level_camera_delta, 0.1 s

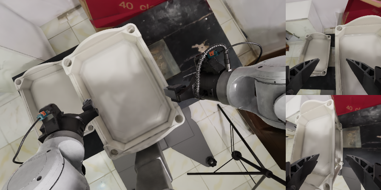R 103 440 51, -48 86 16, 82 37 44, 78. L -209 441 -20, -28 85 45, 89 6 45, 77. Camera 767, 0 100 4, 100 0 0

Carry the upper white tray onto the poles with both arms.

R503496501501499499501 L500496499501499499501
